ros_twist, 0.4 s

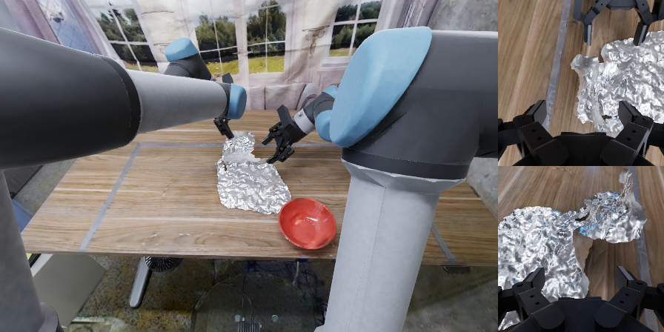R 638 -30 83, -5 68 -73, 98 15 8, 85. L 671 99 167, 13 -36 -92, -99 -15 -8, 85. Camera 31 22 658, 68 1 -73, 1 -100 0

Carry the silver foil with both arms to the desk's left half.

right_twist: {linear: {x: 0.001, y: 0.014, z: -0.016}, angular: {x: 0.00, y: 0.00, z: 0.00}}
right_gripper: {position: 0.085}
left_twist: {linear: {x: 0.006, y: -0.008, z: -0.019}, angular: {x: 0.00, y: 0.00, z: 0.00}}
left_gripper: {position: 0.085}
